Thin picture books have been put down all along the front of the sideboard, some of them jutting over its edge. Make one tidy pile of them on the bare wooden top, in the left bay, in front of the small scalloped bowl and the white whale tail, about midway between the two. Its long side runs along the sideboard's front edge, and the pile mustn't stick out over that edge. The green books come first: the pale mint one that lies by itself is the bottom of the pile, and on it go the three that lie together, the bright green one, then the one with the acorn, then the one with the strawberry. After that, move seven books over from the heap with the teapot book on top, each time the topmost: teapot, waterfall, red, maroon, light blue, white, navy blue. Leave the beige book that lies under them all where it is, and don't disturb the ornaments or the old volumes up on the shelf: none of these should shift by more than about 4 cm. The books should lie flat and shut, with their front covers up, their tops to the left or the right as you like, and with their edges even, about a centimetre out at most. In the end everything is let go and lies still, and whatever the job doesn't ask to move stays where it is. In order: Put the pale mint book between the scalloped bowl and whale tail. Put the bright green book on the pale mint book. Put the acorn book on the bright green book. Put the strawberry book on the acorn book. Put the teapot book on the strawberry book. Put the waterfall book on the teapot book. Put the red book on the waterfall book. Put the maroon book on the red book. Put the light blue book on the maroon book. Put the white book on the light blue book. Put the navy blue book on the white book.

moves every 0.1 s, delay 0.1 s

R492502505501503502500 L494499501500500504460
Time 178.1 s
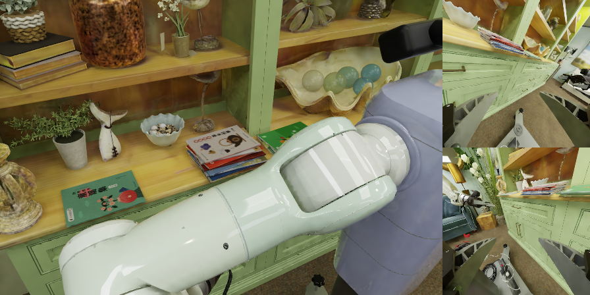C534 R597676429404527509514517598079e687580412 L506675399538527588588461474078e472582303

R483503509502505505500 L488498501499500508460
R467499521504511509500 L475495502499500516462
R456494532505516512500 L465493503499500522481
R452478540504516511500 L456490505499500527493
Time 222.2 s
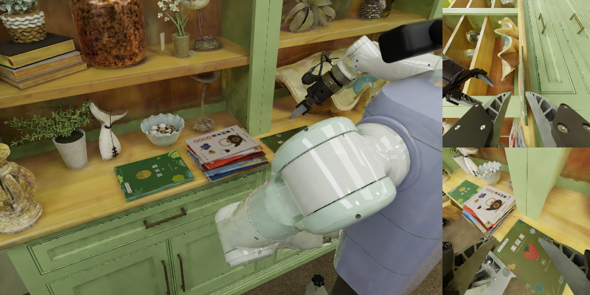C534 R564638506438577518543515589079e665581437 L579665477511501599500600500026e514628361

L514499507
L505499503
hold
hold
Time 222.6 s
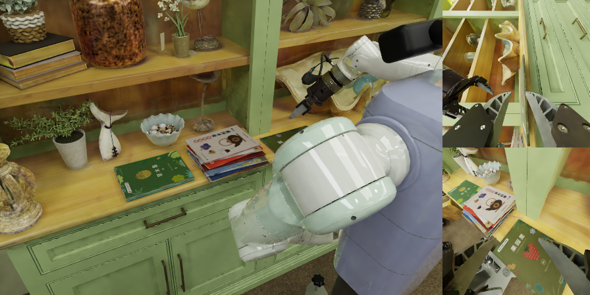C534 R564638506438577518543515589079e665581437 L585665479511500599500600500026e520628364

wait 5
L498504506
L495508511
L491511525
L490513536
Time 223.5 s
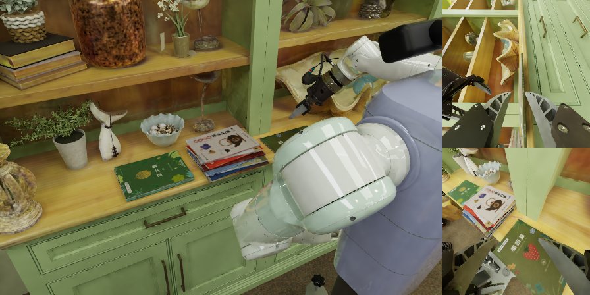C534 R564638506438577518543515589079e665581437 L584668482511500599500600500026e522628365

L491506534
L495501527
L500498514501500500488
L499497506501500500488
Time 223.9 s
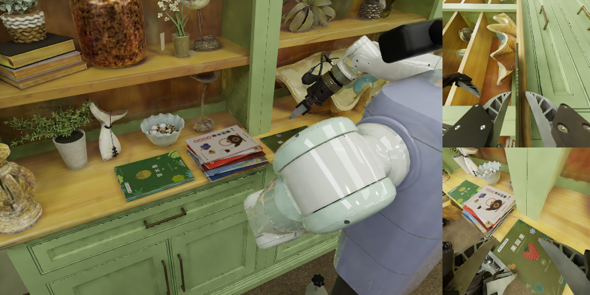C534 R564638506438577518543515589079e665581437 L581671494511500599500600500024e529626370

L500496501500500500479
L499495501500500500485
L499492500
L499491500
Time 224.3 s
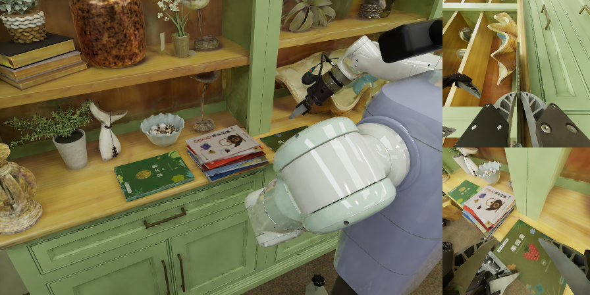C534 R564638506438577518543515589079e665581437 L581669494511500599500600499006e529626371

L500493500
L500496501
L500498501
L500498500
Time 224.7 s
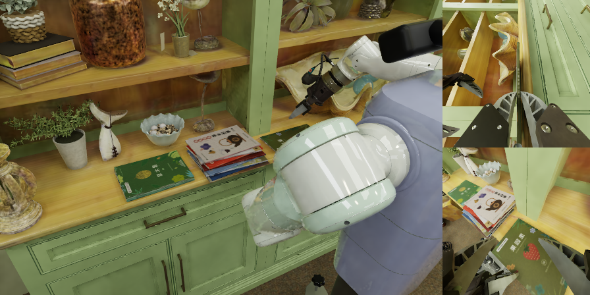C534 R564638506438577518543515589079e665581437 L581668494511500599501600500006e527626371

hold
hold
L500498500
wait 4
L499491500
L497483499
L484472494
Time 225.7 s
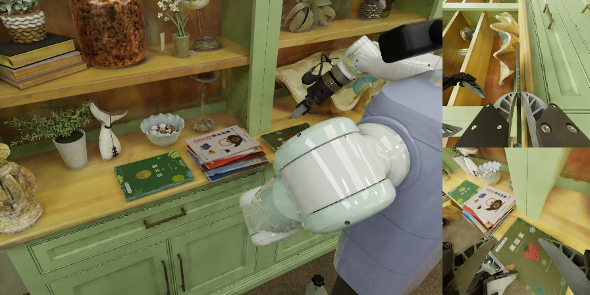C534 R564638506438577518543515589079e665581437 L581667494511500599500600500006e526625371

L470466489
L450469482
Re502492500 L439474477
Re502491501 L430483474
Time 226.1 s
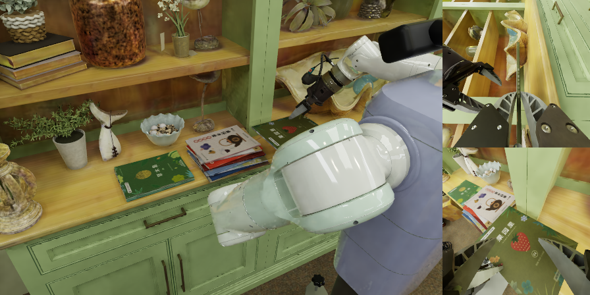C534 R564638506438576517543515589079e666581437 L569653489512500599501600500006e507621366

R502501501 L429487473
L428492472
L427493472
L427495471
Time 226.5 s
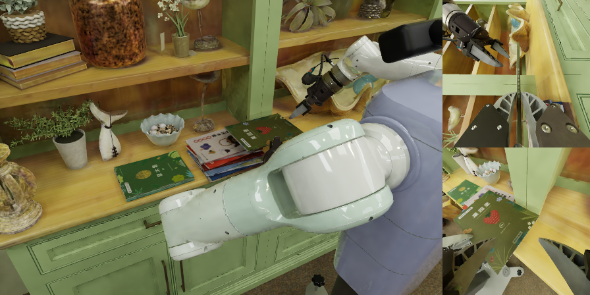C534 R564639506438577518543515589079e666579437 L543648478512500599501600500006e486612352

L427496471
L427499470
Re501492500 L426500470
R494499496e500492501 L427502470
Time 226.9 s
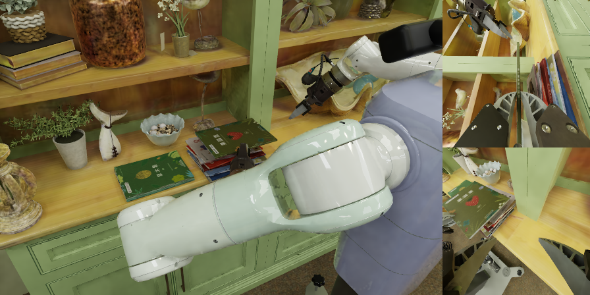C534 R564639506438576517543515589079e666579438 L518646466513500599501600500006e475602336

R489498492 L427504470
R472496481500501500500 L426507469
R460495475500502501500 L426508469
R448495469500502501500 L427512469
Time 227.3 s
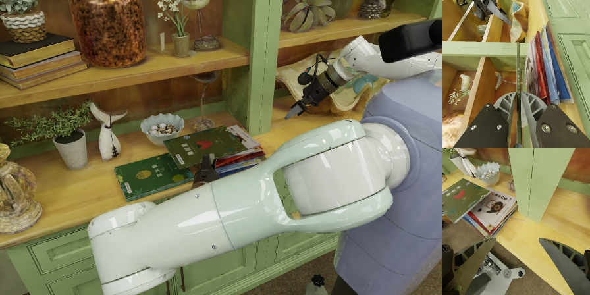C534 R561638504439577520546514588079e665578438 L495647455513499599501600501006e471594324

R447497471500503501500 L429516469
R442497472500504502500e470505516 L435524470
R443498475500505502500e465502517 L440529472
R443499480500504501500 L458532481
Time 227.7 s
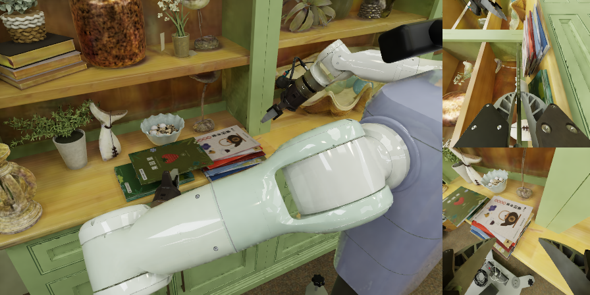C534 R538636493439575525553515584079e654582444 L466654441512499599501600501006e471592320

R442500483500504501500 L475532489
R441501490500504501500 L493524496
R441502494500504500500 L498517499
R445502501500503500500 L500508501
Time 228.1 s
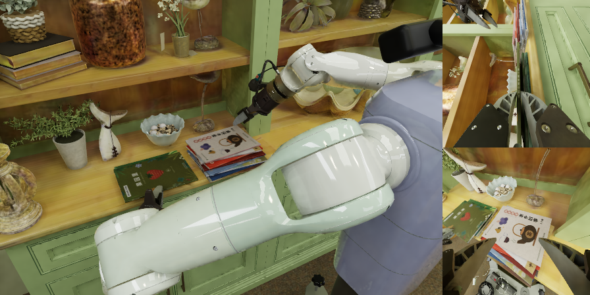C534 R515636489440574530558515580079e636585449 L457664437511500599500600500006e472598324

R448502504e448493503 L499506501
R463502506e462490502 L499504500
R476501506501501500500 L500504500
R489501504 L504503492498500500514
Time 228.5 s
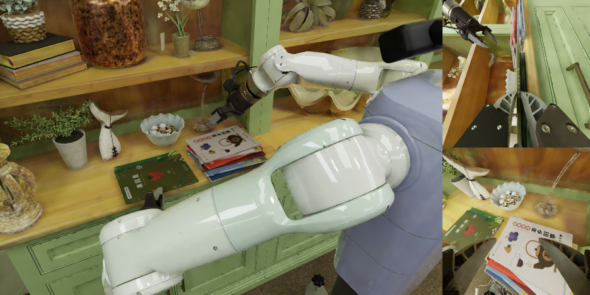C534 R498637490440574530559516579079e618584450 L457665437511500599500600500006e473599325

R496500500 L508502485497500500514
L509501482495500500510
L507502483494499501500
Re499490502 L503500489495499501500
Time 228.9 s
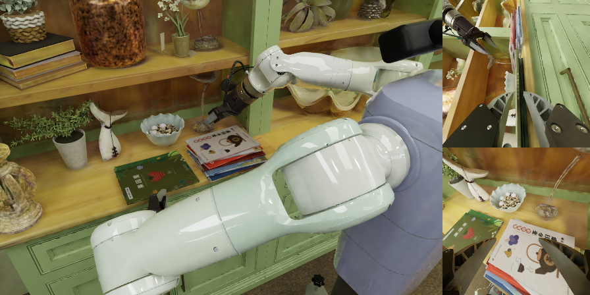C534 R495637491440574531560515578079e616584450 L460666433511504599499600496018e472596321

Re499489502 L500500495496500500500
L495500504498500500482
L493501511499500500482
L490502516499500500494
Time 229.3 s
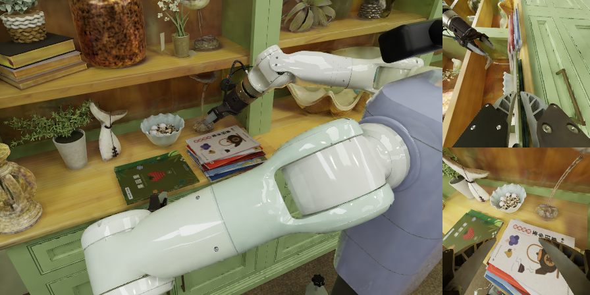C534 R495637491440574531560515579079e616582450 L460666432511508599499600492003e471593319

L490500519
L489500518
L490500517
L493500512
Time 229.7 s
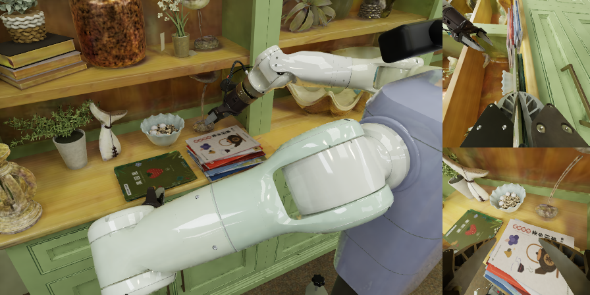C534 R495637491441574531560515579079e616581450 L457666438512509599499600491000e471595323

L495500509
Re499493501 L498501501
Re499493501 L500500496
L507495483502499500526
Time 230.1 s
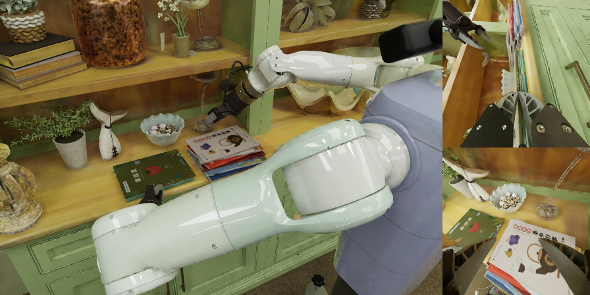C534 R495637491440574531560515578079e616580450 L456665441512508599499600492000e471595324

L511490472504499499526
L511492473502500499519
L506493480501500499500
L502495490
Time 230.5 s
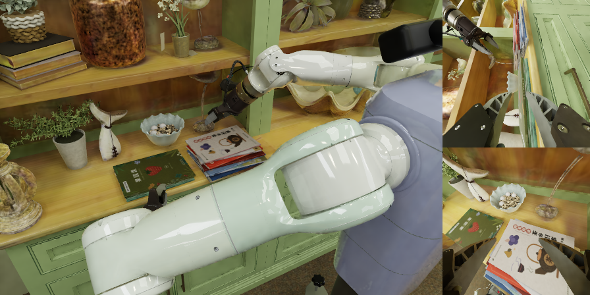C534 R495637491440574531560515579079e616580451 L460661433512503599499600497026e471593318

L500501495
L500503498
L500503499
L499503499
L499502499
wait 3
